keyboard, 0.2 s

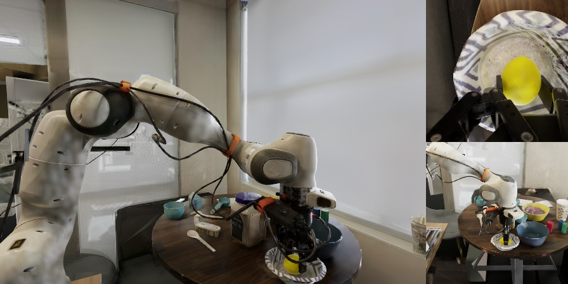R 220 359 533, 0 100 0, -41 0 91, 46. Camera 390, 0 6 100, 100 0 0

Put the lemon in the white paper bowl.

> w1 z19
